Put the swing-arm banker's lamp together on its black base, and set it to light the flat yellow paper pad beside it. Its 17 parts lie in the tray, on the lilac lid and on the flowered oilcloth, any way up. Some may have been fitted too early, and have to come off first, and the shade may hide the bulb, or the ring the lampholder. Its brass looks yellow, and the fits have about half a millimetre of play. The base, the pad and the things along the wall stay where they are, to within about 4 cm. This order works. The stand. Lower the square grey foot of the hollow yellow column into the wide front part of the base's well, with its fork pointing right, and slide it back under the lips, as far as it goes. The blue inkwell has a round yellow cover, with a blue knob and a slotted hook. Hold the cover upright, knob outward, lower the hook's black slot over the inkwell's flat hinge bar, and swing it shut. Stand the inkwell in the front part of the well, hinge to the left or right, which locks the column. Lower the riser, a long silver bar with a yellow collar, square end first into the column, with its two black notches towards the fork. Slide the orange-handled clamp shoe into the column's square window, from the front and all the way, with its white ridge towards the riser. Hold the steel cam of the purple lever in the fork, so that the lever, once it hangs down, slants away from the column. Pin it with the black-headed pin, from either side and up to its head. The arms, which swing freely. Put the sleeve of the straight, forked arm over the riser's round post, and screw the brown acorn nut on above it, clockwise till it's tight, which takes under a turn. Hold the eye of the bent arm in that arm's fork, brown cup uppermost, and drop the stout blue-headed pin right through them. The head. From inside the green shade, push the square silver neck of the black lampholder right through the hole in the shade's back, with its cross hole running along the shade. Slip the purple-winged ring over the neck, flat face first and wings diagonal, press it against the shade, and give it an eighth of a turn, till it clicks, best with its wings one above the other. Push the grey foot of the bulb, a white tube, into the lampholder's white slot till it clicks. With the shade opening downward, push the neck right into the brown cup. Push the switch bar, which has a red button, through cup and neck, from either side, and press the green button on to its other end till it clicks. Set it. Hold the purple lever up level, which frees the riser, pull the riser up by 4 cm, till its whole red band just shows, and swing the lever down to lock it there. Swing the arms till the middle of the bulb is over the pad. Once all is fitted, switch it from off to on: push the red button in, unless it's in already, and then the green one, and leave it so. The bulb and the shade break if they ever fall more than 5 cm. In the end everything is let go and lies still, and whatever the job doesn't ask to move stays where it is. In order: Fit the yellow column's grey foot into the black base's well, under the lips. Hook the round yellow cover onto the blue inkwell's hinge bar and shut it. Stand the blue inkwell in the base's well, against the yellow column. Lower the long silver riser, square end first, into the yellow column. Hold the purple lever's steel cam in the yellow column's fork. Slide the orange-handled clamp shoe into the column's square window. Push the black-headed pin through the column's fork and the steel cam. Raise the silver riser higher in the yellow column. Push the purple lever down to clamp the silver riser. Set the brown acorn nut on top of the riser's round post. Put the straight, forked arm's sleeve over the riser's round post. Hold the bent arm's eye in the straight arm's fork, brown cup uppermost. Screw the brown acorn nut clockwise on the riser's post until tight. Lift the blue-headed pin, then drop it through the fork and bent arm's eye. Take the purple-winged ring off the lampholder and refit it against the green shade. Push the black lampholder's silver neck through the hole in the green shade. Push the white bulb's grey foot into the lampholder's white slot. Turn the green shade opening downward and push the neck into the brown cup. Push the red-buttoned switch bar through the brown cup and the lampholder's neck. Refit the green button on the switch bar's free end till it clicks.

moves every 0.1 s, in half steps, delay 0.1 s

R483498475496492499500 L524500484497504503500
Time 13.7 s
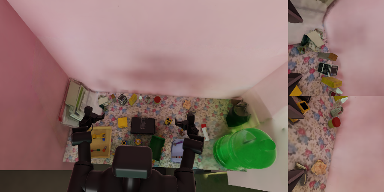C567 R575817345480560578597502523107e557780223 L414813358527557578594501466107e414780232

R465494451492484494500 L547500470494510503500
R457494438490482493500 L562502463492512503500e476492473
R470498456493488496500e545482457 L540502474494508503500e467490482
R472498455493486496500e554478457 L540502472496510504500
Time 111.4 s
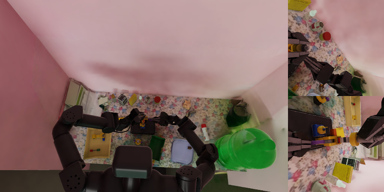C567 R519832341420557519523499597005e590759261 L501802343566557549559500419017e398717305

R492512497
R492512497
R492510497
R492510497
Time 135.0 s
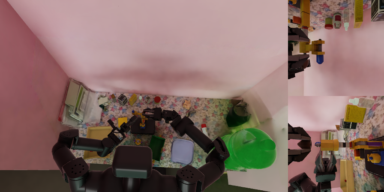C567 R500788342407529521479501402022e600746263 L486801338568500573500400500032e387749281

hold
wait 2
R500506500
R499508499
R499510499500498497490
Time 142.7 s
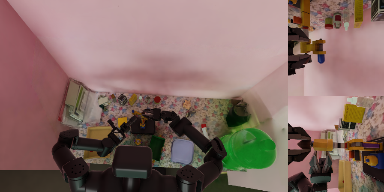C567 R499792343406528521479503402022e598749264 L486801338568500573500400500032e387749281

R500498500
hold
hold
hold
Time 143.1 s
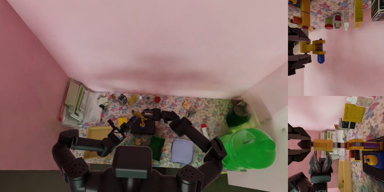C567 R499792343406529520480503402022e598748264 L486801338568500573500400500032e387749281

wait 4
R500498500496510499490
R501498501492522497490
R500498497496524499490
R500498497499522499490
R500498497499522501490
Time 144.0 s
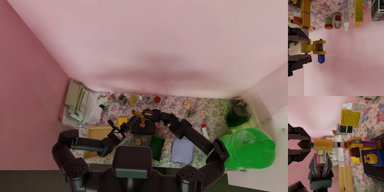C567 R500792343412532535463500407022e601747261 L486801338568500573500400500032e387749281

R500498497499524501490
R500498497500524500490
R500498497500522500490
R500498497501522501490
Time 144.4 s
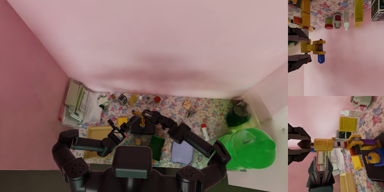C567 R500792343418532548450500414022e602747258 L486801338568500573500400500032e387749281

R499498499501522501490
R499500499499524501490
R499500499499524501490
R497500497500522500490
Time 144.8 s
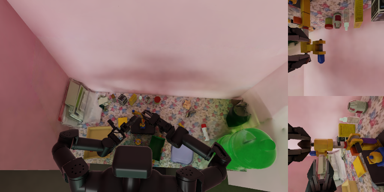C567 R500792343429531563434500425022e602749255 L486801338568500573500400500032e387749281

R497500497500522500490
R499500499500524500490
R497500500499524501490
R497500500499524501490
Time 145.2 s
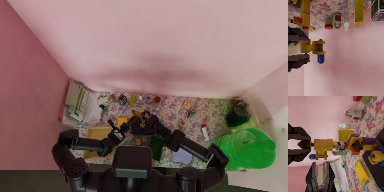C567 R500792343439532573423500436022e600752254 L486801338568500573500400500032e387749281

R497500500501524501490
R499500499501524501490
R497500497499524501490
R496500499499524501490
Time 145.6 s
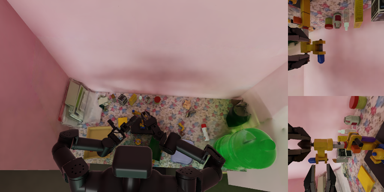C567 R500792343453531583413500451022e597756253 L486801338568500573500400500032e387749281

R497500500500524500490
R497500500500524500490
R497500500501524501490
R497500500501526501490
